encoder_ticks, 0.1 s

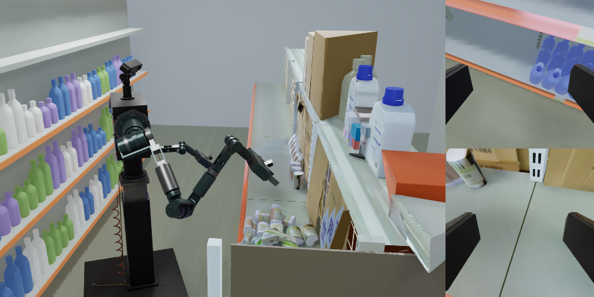R joints -72 48 114 -116 49 97 9, 615 -531 121, 71 3 -70, -8 -99 -12, 68. L joints -80 -88 102 -103 15 46 -18, 602 422 -209, 75 2 -67, 2 -100 -1, 80. Torso joints 84. Base. Head -31 36. Camera -77 -2109 885, 26 90 -34, 96 -28 0
1224,2599,3349,725,2605,3156,2155,68,1140,1041,3209,872,2215,2577,1842,80,84,0,0,2048,1696,2457

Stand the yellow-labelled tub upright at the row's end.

1226,2559,3392,724,2615,3280,2209,68,1140,1041,3209,872,2215,2577,1842,80,84,0,0,2048,1696,2457
